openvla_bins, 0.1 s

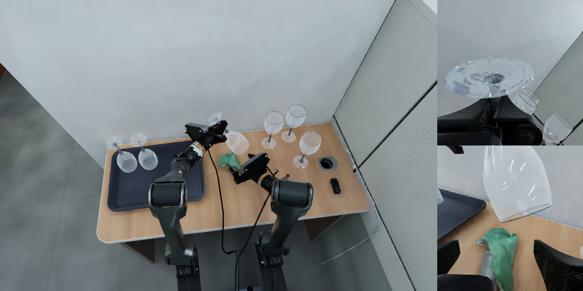R 92 71 1085, -55 -40 74, 80 -50 32, 99. L 18 -84 1015, 65 -67 36, 59 15 -79, 7. Camera 1047, -3 -54 -84

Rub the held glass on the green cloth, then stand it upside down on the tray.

128 128 128 128 127 128 255 123 132 134 139 113 147 0
